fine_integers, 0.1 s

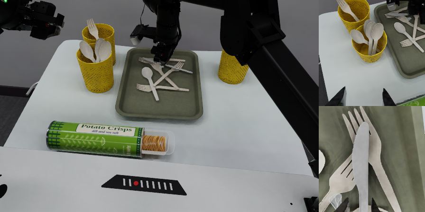R 472 -22 31, 13 1 -99, 94 -31 12, 22. L 263 209 246, 64 -23 -73, -34 -94 0, 35. Camera -166 -13 507, 68 0 -73, 4 -100 3
47164,-2171,3064,24804,18037,1723,2216,26343,20944,24589,27726,-4823,10848,3496

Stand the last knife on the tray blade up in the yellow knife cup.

47463,-2447,1451,24777,17764,1651,2208,26351,20946,24591,27727,-4830,10839,3584
